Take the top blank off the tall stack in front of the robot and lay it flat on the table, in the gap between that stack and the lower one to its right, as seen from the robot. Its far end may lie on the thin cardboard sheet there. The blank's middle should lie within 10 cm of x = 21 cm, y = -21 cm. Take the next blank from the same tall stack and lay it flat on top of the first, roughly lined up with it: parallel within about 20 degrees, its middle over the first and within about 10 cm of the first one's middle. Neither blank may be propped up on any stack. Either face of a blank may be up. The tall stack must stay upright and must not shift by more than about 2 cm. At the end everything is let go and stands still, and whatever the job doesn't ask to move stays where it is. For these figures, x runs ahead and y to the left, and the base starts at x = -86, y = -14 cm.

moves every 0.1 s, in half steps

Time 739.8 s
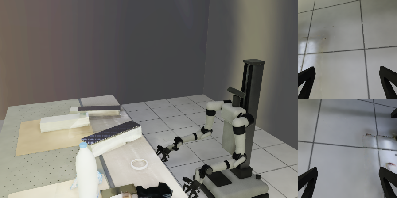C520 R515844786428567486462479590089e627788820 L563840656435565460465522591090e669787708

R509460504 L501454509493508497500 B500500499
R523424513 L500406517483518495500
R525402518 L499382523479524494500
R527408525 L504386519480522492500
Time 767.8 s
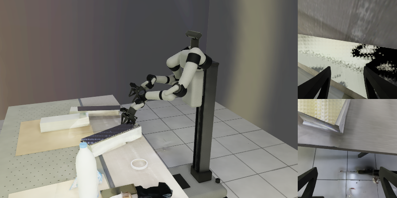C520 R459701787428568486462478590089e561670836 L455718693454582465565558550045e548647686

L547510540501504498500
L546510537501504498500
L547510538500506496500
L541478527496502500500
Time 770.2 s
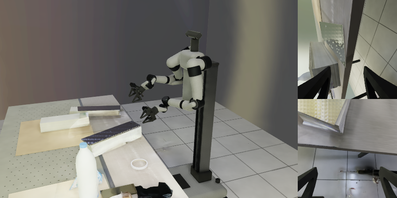C520 R459701787428568486462478590089e561670836 L485717714426541447534591524045e581674699

L506508507
L501502503
hold
L488502493510496487540
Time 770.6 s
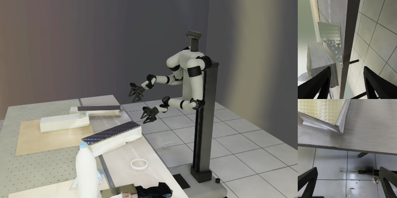C520 R459701787428568486462478590089e561670836 L485718715427545448536590526052e580674699

L475504486516494476540
L465494475518492475531
L462492477518492477512
L468500477518490475500
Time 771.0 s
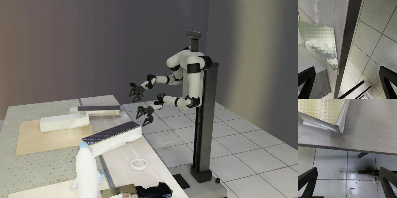C520 R459701787428568486462478590089e561670836 L479720711439564453550577539089e571669695

L466500478520490476500
L461506468520490476500
L459510462518492477500
L454524463512494485500
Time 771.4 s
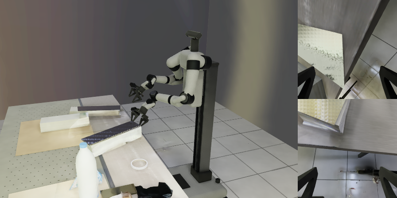C520 R459701787428568486462478590089e561670836 L471722705453578458558563552090e561663692

L454536465507498494500
L475528482
L497528497
L500528500
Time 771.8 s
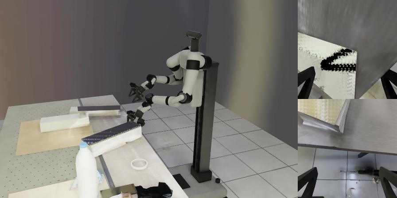C520 R459701787428568486462478590089e561670836 L466728701455580461559560554090e559663694

L502524501
L504518500
L509514504
L516514508
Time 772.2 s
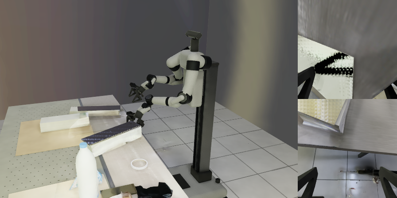C520 R459701787428568486462478590089e561670836 L465728701453579459558562553090e559664696

L531512521
L541512531
L547516533
L541514522
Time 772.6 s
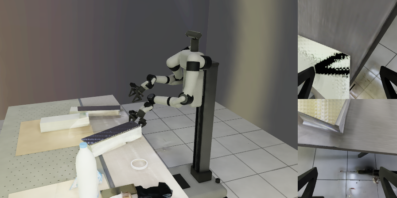C520 R459701787428568486462478590089e561670836 L470728706453579460558562553091e561666696

L537512515
L531512510e519512507
L527512508e518512509
L528514511502498494500
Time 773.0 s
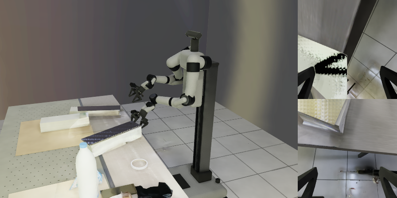C520 R459701787428568486462478590089e561670836 L473729708452578460558562553091e564668697

L527514513503498493500
L527514513500498494500
L527512513
L525512512
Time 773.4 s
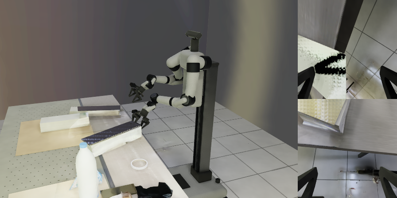C520 R459701787428568486462478590089e561670836 L475728710453579459558562553091e564668698

L520512510
L517512505
L516512502
L516512502
L516512502
L516512502
L514512501
L514512501
L514510501
L513510501
L513512501
L513510501
L511510500
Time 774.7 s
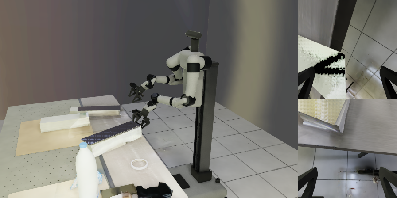C520 R459701787428568486462478590089e561670836 L476729711453579459558562553091e565669698

L508494497493500508460
L503476493482500519460
L502472494479500522460
L498468495479500520460
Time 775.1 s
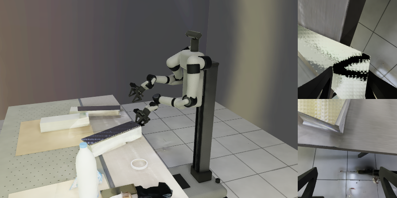C520 R459701787428568486462478590089e561670836 L476725710445567451550574545033e568671700

L496470494485500518460
L493474495488498515475
L503496499496498505490
L510510502
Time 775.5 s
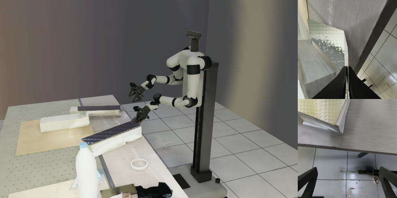C520 R459701787428568486462478590089e561670836 L473717708438556445541583538003e569672701

L509476499496500500500
L505438498491502505500
L491410490486504514500
L470390478480504524499e485478473
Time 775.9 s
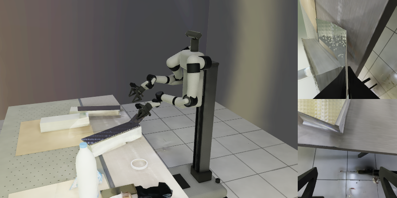C520 R459701787428568486462478590089e561670836 L475708709435550443538587532002e568669697

L466390478478504528499e487482478
L474406485479506526499
L476408484479506526499
L471398480478504530499
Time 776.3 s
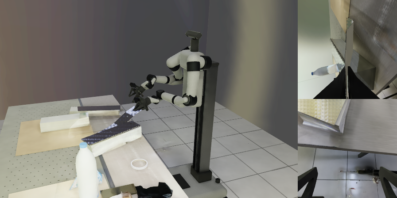C520 R459701787428568486462478590089e561670836 L470691705426531440524595519002e567666693

L472398485478506530500
L474400485478506528499
L474402485478508528499
L470400488478508530499e500494489
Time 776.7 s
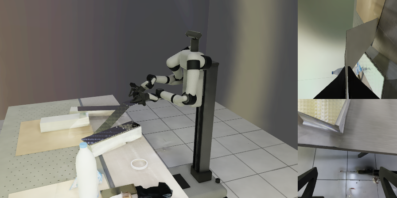C520 R459701787428568486462478590089e561670836 L465674703420508441507600504002e565663690

L480432492486504520500e503500497
L493474495497500507500
L499496504
L497492503
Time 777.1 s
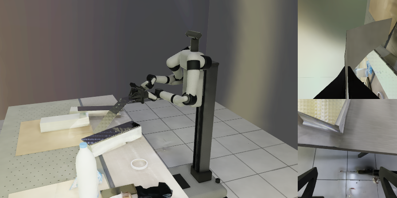C520 R459701787428568486462478590089e561670836 L464669701420501441501600500002e566664689

L495488502
L495488502
L496490500
L497492501
L500496500
L500496500
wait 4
L470498501500512500500
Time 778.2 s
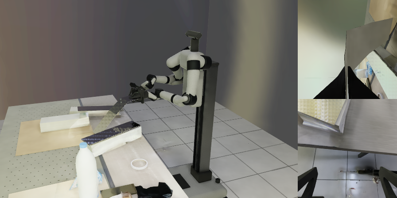C520 R459701787428568486462478590089e561670836 L463669702418501443501600501002e566664689

L437498501500524500500
L450498496499520502500
L454504497498520499500
L439512502501526498500
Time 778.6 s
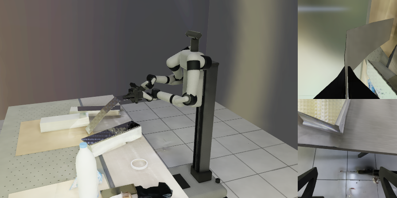C520 R459701787428568486462478590089e561670836 L450668703409502458502600501002e566664688

L451504494500518500500
L479532498504510489499
L493560508508508480499
L497550501507504483499
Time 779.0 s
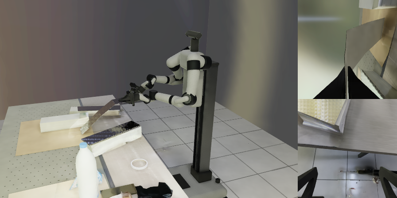C520 R459701787428568486462478590089e561670836 L446675703407510465509599504002e565663687

L512556503505500481499
L524564509509500476500
L525560508509500478499
L527560502508498480499
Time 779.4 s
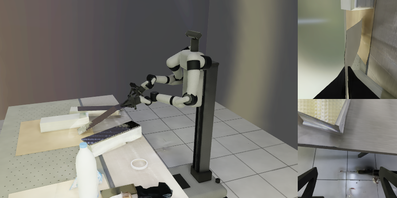C520 R459701787428568486462478590089e561670836 L448684704408523467522597508002e566663687

L528566505508498480499
L531572510508500480499
L528576506507498483499
L524576505503498486499
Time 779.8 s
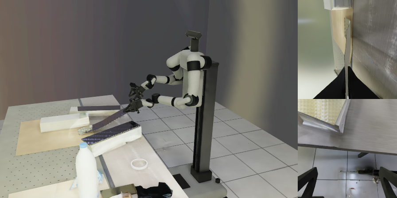C520 R459701787428568486462478590089e561670836 L453698706413536468534593512002e569665688

L521574506504498489499
L510540506
L506528502503500499499
L506530502
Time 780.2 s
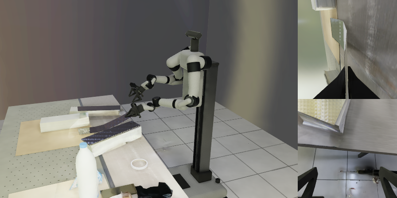C520 R459701787428568486462478590089e561670836 L455707707414540469538592514002e570667690

L510536502501498496499
L509532504
L505520504
L504516501
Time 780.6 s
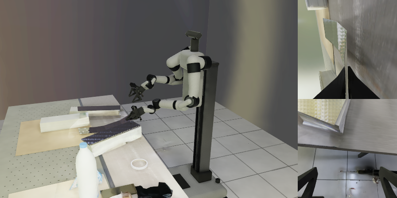C520 R459701787428568486462478590089e561670836 L456712707415542468539591514002e571669692

L504518500
L504518500
L504516501501500498499
L504514501
